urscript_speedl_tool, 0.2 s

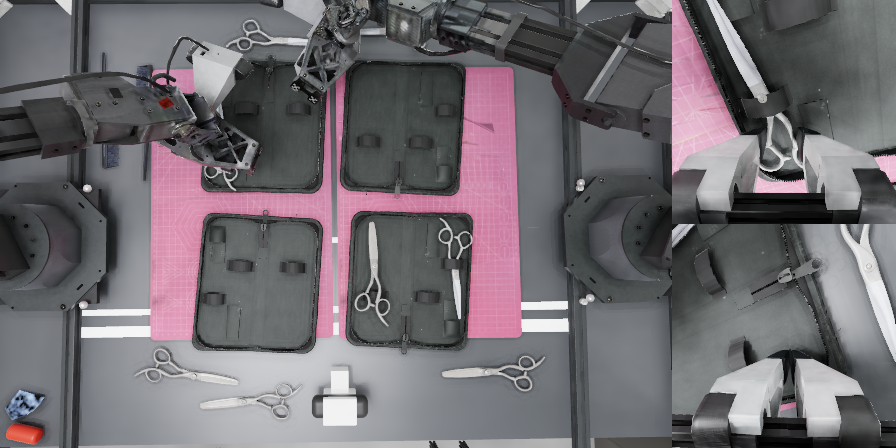R -52 681 272, -45 88 -14, 38 33 86, 0. L -188 677 146, -1 100 -3, 95 0 -32, 24. Camera 700, 0 100 5, 100 0 0

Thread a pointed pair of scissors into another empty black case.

speedl(in_tool([0.000, 0.000, 0.000, 0.00, 0.00, 0.00]), a=5) # right
rq_move(255) # right
speedl(in_tool([0.025, -0.011, -0.003, 0.00, 0.00, 0.00]), a=5) # left
rq_move(255) # left
